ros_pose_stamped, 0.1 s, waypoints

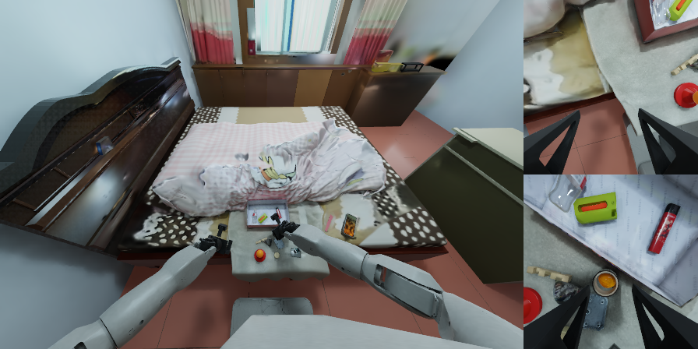R 511 -41 51, 34 24 -91, 58 -81 1, 62. L 417 285 106, 36 -10 -93, -26 -97 0, 89. Base. Camera 160 58 991, 66 0 -75, 0 -100 -1
right_pose: {position: {x: 0.5106, y: -0.0408, z: 0.0513}, orientation: {x: -0.930, y: -0.299, z: -0.206, w: 0.062}}
right_gripper: {position: 0.0623}
left_pose: {position: {x: 0.4169, y: 0.2853, z: 0.1058}, orientation: {x: 0.973, y: -0.129, z: 0.187, w: 0.025}}
left_gripper: {position: 0.0885}
base: {forward: 0.0000, left: 0.0000, turn_left: 0.000}

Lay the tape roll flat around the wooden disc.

right_pose: {position: {x: 0.5098, y: -0.0402, z: 0.0433}, orientation: {x: -0.930, y: -0.299, z: -0.205, w: 0.063}}
right_gripper: {position: 0.0631}
left_pose: {position: {x: 0.4168, y: 0.2854, z: 0.1058}, orientation: {x: 0.973, y: -0.129, z: 0.187, w: 0.026}}
left_gripper: {position: 0.0900}
base: {forward: -0.0004, left: 0.0006, turn_left: 0.000}
